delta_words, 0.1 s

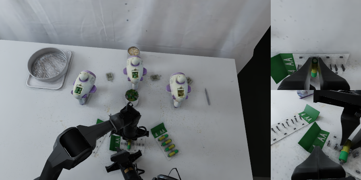R -54 991 200, -37 54 76, 90 0 44, 0. L -3 986 250, -1 98 -18, 100 0 -6, 13. Camera 1003, 2 89 46, 100 -2 0

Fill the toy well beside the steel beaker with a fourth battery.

R right 3 down 5 near 2 tipnear 1 tipright 1 L left 2 up 34 away 8 tipaway 4 tipright 3 close 13
